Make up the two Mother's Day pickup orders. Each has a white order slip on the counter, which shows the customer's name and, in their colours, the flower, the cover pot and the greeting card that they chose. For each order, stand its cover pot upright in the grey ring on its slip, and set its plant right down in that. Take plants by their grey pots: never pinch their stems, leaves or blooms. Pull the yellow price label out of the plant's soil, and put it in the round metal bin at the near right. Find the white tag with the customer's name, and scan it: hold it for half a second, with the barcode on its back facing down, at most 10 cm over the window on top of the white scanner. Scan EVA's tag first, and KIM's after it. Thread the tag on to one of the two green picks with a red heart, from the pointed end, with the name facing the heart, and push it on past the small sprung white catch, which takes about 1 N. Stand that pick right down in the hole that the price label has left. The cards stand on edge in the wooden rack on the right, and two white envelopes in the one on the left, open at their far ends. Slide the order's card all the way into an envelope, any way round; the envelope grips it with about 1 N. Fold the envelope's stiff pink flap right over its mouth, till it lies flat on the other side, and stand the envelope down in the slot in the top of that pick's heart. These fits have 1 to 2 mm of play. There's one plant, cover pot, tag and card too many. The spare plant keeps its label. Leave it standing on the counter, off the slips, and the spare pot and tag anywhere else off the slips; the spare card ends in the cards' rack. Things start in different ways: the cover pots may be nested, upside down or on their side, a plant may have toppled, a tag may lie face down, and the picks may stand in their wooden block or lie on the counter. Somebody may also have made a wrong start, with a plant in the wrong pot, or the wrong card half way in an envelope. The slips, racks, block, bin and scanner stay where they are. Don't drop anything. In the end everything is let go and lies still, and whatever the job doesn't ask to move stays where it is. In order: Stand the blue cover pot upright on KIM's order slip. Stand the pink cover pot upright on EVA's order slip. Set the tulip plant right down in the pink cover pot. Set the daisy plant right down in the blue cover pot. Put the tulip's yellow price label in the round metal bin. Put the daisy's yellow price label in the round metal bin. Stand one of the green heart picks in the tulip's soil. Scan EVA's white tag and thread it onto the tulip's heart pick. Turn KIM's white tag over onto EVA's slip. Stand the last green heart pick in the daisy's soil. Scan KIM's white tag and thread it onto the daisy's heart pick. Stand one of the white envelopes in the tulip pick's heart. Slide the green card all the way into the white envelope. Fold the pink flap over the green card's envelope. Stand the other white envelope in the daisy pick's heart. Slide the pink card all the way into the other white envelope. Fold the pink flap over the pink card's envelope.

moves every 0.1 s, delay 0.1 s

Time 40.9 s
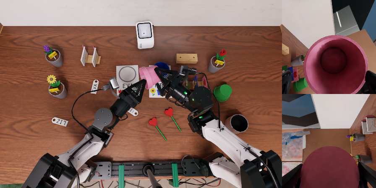C571 R516662327425500566499600499066 L507664320566487574514406470091

R495503495499496499490 L503492506
R495503495499496499490 L502492505
R495503495500496499490 L502492505
R495503494500496499490 L502492505
R494504494499496499490 L501496503501499499460
